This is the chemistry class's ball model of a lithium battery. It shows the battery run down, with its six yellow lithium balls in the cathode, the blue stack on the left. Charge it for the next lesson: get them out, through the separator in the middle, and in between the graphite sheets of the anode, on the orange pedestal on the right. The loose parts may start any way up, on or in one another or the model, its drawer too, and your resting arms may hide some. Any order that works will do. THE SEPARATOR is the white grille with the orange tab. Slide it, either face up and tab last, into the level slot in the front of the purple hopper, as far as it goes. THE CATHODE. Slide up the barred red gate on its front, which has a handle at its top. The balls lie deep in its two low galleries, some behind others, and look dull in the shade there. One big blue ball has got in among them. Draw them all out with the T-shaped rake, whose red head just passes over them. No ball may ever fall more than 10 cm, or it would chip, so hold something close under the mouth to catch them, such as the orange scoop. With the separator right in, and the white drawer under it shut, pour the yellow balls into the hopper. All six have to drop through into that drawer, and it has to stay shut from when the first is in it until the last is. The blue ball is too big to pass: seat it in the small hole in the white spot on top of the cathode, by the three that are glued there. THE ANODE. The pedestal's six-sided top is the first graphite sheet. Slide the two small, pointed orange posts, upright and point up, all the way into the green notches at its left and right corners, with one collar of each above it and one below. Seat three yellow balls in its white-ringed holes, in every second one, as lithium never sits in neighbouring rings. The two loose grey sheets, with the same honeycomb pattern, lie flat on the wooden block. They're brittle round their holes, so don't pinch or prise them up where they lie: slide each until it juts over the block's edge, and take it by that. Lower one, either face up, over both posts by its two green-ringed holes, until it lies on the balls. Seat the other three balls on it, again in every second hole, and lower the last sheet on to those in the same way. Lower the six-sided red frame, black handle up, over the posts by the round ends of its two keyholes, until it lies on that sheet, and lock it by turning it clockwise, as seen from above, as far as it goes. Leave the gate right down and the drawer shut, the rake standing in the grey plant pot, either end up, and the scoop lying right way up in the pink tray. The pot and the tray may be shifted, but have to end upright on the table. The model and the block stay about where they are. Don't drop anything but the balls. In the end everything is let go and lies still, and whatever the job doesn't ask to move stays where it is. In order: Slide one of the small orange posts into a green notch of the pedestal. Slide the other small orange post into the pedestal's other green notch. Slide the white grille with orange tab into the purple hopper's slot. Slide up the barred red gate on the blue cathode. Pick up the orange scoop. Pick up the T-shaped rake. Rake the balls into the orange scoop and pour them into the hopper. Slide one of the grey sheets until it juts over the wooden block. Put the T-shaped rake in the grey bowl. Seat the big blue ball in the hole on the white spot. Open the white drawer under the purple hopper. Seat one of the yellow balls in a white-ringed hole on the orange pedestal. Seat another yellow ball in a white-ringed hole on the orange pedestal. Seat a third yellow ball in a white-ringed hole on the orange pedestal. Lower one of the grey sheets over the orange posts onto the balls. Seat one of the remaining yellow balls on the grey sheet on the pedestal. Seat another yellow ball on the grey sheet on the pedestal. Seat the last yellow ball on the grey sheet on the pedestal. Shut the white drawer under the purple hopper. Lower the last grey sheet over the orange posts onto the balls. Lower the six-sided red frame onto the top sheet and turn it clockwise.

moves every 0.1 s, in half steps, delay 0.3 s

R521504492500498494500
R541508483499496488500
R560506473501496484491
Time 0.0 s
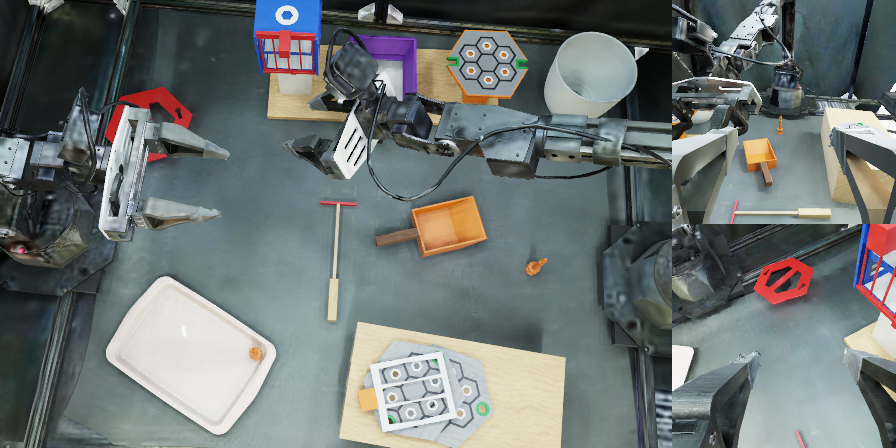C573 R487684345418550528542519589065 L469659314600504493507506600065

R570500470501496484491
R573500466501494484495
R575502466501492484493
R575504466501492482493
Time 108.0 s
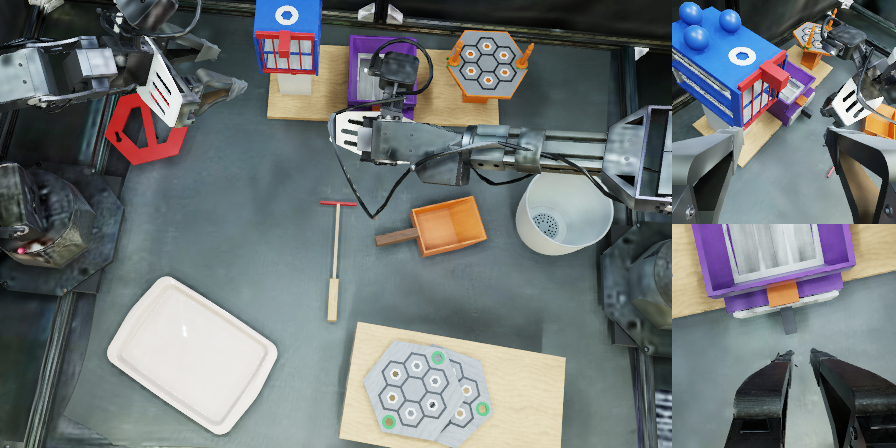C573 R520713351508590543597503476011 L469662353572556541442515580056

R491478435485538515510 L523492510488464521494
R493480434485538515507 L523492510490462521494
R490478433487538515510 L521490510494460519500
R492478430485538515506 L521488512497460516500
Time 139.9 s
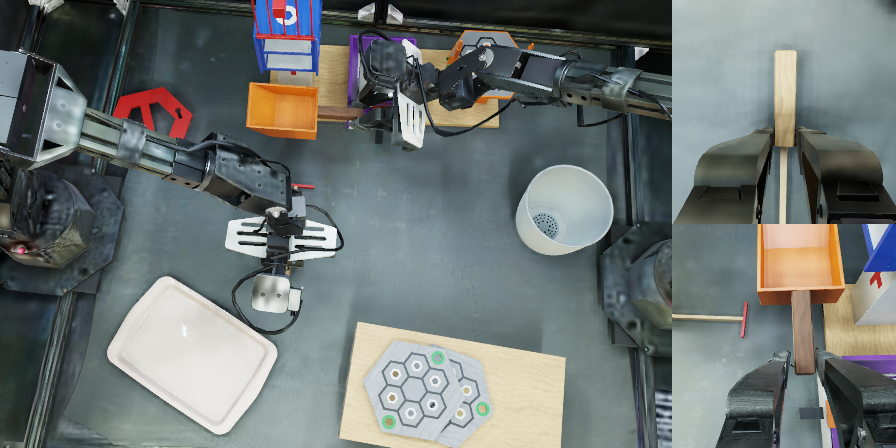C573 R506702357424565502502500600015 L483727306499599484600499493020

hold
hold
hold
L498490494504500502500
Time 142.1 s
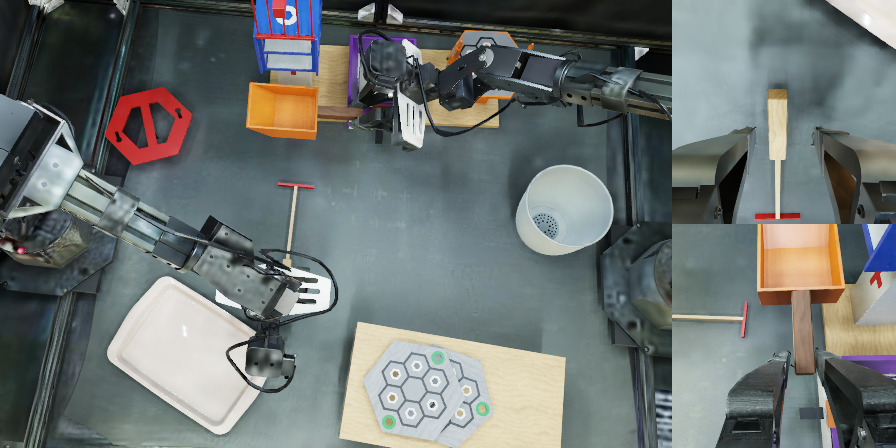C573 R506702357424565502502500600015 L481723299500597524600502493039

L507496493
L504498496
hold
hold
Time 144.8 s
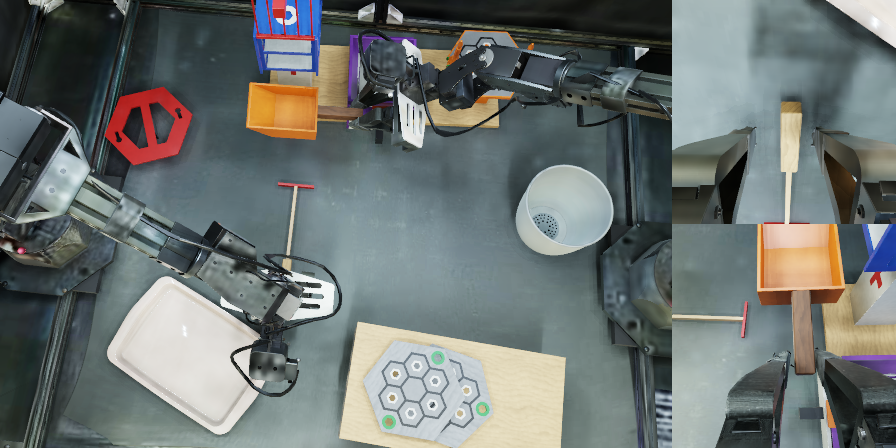C573 R506702357424565502502500600015 L484726297503597523600499491039

L492506503500502502467
L496502502500500502467
L498502500500500502480
L498502502500500502494
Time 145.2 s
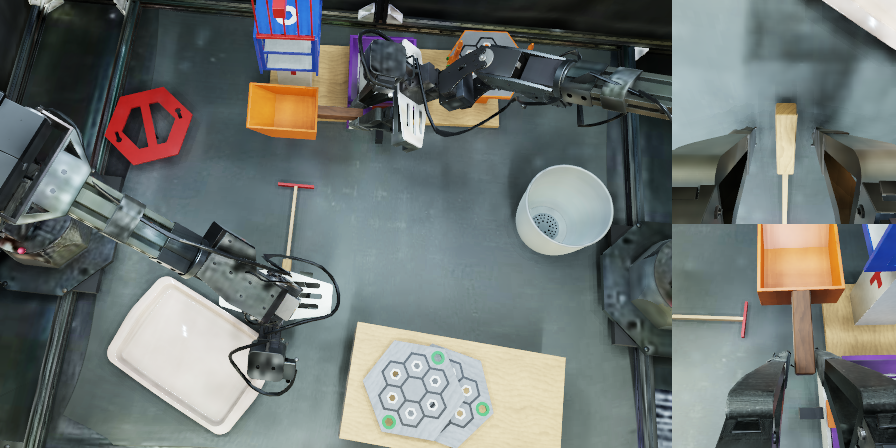C573 R506702357424565502502500600015 L483727298502597524600500491033

L502500500500502500494
L500502502500500500494
hold
hold
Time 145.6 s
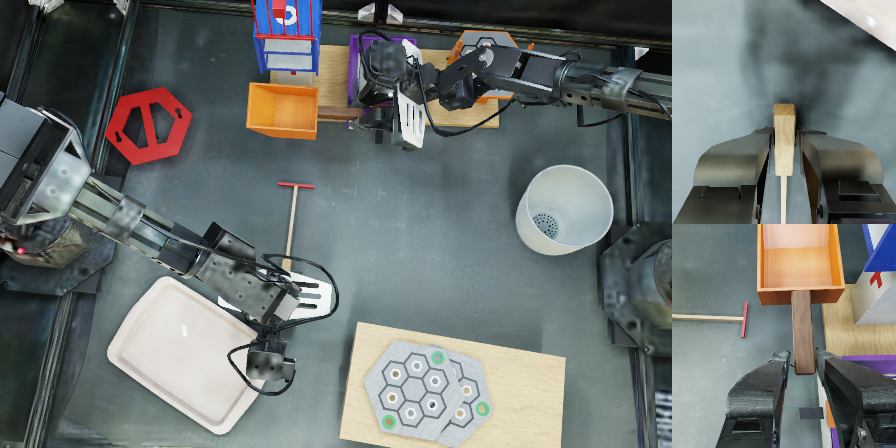C573 R506702357424565502502500600015 L482727298502597524600500491013

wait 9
R501496512 L500480500
R500492524500500502490 L498460500
R499494532 L498434502
R497490540498502504490 L502410502
R496492528 L503398510
R497496514 L497396516500498494490
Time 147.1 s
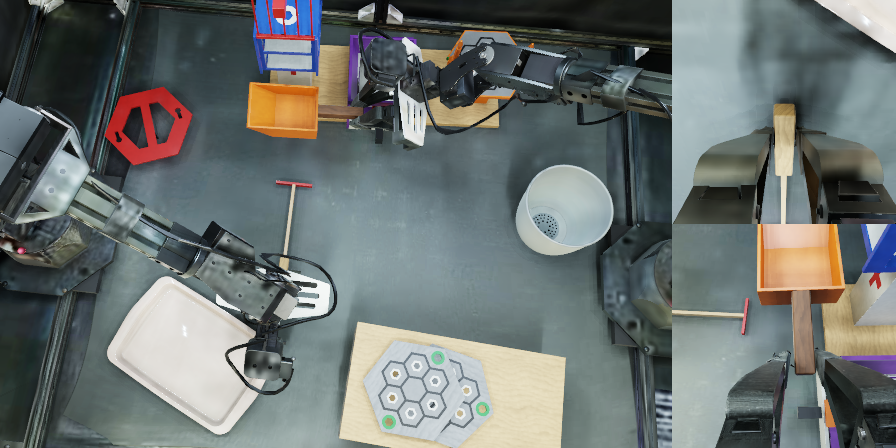C573 R506701359424564501502500600015 L481724299500597525600503491013

R497496506 L494402523500496494490
R494496504 L492404529500494496490
R494498502 L493404531500494496490
R494494504 L493404531500494494490
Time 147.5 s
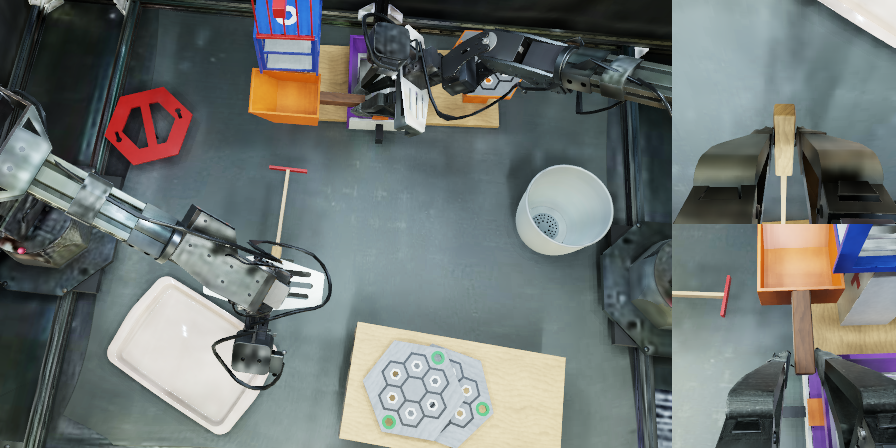C573 R507701362423564502503501600015 L479710300500597525599503490013

R496498502 L489406531500494494490
L485406535500494494490
L485408539500496494490
L482414546500496494490
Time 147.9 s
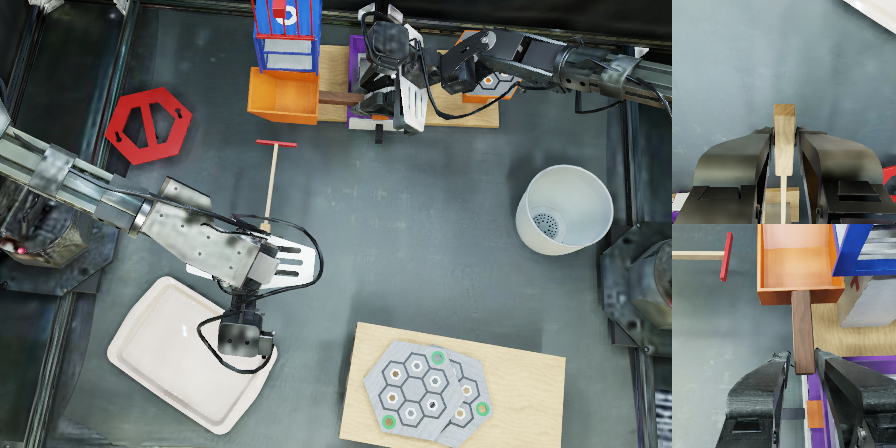C573 R506700362423563501503501600015 L476697305499597526600503492013

L478422548500494496490
L476432544500494496490
L487446531500496494490
L493456531500496494490
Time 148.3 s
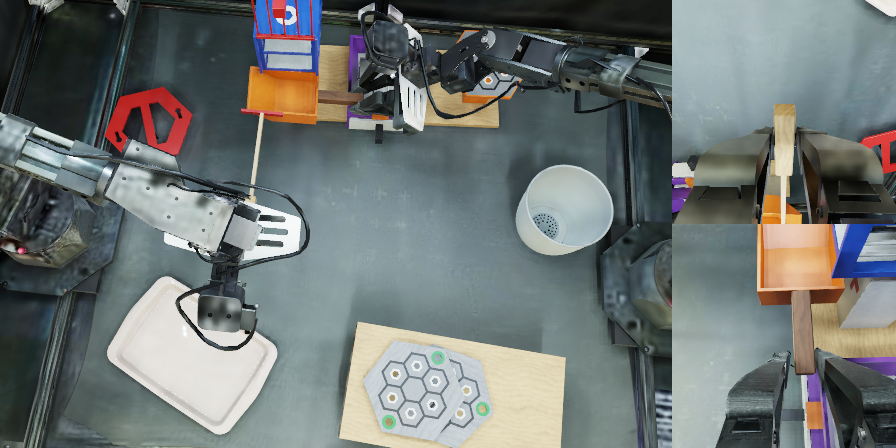C573 R506700362423563501502501600015 L472687311499596526600503492013

L495462533
L495464535
L496466528
L500472524
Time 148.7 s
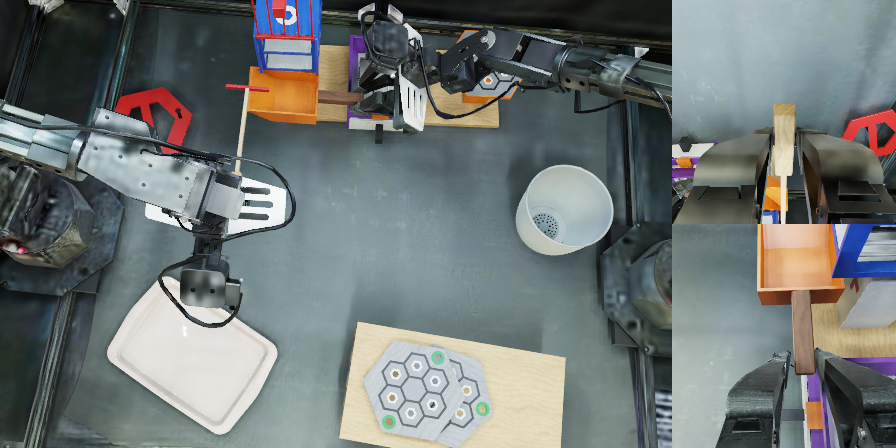C573 R506700362423563501502501600015 L469680316499597526600503494013

L502476524
L506478524
L506480524
L506480524
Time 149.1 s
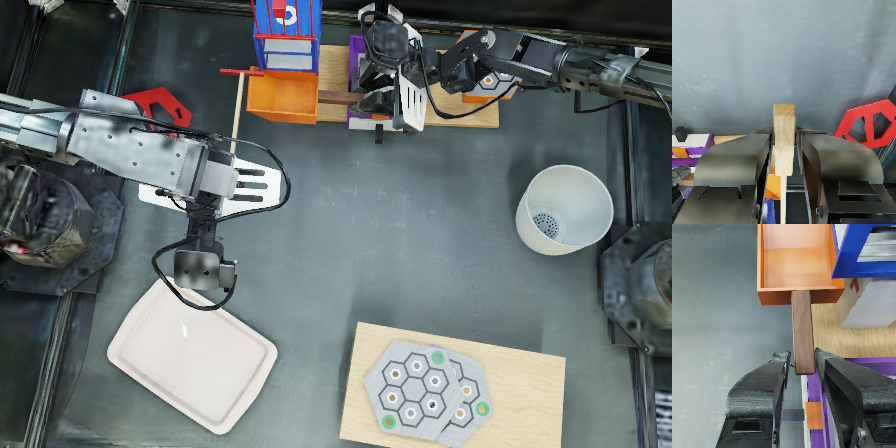C573 R506700362423563501502501600015 L467678320499597526600502494013

L506478520
L505480514
L505482510
L504482506
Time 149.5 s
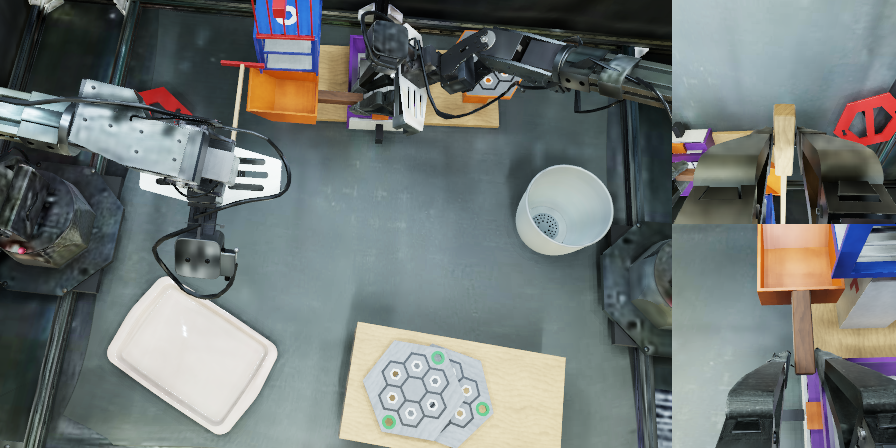C573 R506700362423563501502501600015 L467677323499597526600503494013

L502484506
L505482508
L504486506
L502492504
